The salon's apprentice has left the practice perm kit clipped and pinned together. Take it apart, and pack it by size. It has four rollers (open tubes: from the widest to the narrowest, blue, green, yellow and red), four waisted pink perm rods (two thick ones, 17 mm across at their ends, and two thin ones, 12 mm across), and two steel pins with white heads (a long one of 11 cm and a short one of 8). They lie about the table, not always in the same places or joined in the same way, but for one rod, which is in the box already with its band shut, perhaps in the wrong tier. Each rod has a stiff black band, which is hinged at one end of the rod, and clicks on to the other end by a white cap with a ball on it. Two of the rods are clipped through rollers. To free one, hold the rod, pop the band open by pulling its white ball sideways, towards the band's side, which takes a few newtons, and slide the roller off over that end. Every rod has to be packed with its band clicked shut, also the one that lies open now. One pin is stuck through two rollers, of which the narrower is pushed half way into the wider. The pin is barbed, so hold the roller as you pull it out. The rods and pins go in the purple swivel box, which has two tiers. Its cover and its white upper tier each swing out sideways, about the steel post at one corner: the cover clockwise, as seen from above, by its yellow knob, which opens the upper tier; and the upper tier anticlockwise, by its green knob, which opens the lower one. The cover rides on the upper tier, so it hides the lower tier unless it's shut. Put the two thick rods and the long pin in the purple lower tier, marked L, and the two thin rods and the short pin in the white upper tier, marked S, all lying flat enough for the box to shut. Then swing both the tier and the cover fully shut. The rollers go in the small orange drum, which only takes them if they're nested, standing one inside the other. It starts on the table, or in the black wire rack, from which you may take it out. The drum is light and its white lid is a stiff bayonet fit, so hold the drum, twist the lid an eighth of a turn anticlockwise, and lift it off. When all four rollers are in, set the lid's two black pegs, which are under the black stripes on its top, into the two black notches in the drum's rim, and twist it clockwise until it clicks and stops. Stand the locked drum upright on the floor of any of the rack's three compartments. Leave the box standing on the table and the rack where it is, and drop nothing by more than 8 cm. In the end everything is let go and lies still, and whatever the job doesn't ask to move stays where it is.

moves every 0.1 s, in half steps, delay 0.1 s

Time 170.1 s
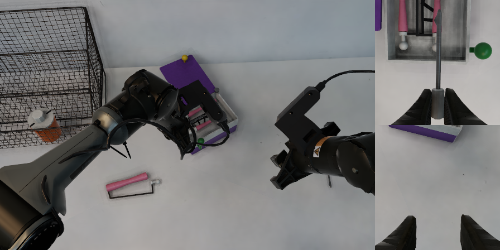C561 R542652318480588542573485567034 L498674343515596525551514415008

R502502504 L564540535
L533516522
L513498513
L502488508
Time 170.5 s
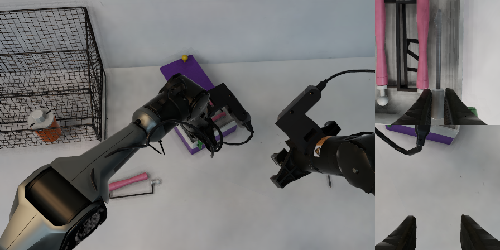C561 R542652319480588543573484566034 L506681347515596525551514415008

L500486508
L500486508
L500486506
L500490506
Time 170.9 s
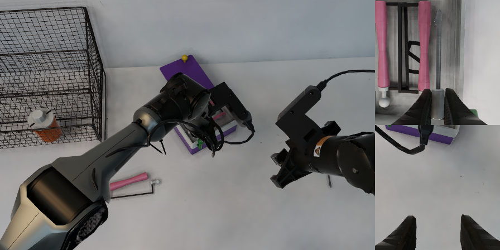C561 R542652319480588543573484566034 L507680348515595526551515415008

L500494502
L500496502
hold
hold
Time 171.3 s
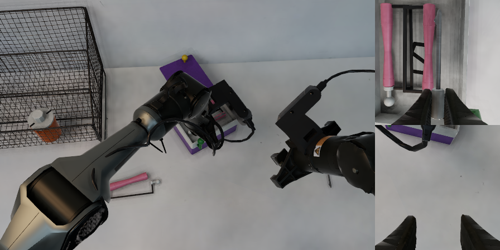C561 R542652319480588543573484566034 L506679348515595526551515416008

L498508502502502500493
L494518502
L496528502
L498532504
L500530508
L500534508
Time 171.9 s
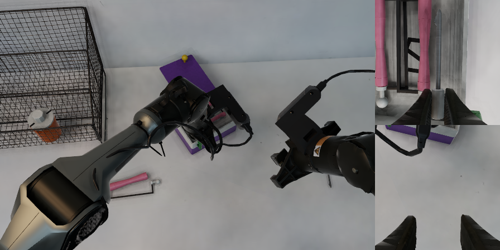C561 R542652319480588543573484566034 L506684347514595526551516415008

L500526506
L498518506
L498508506
L498506504
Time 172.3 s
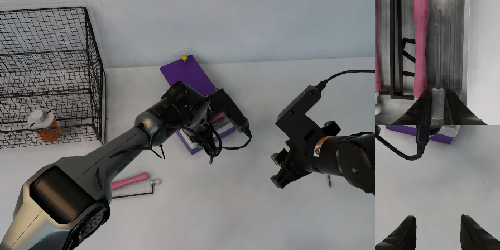C561 R542652319480588543573484566034 L506686348514595526551516415008

L498506504
L498506504
L500502504
hold
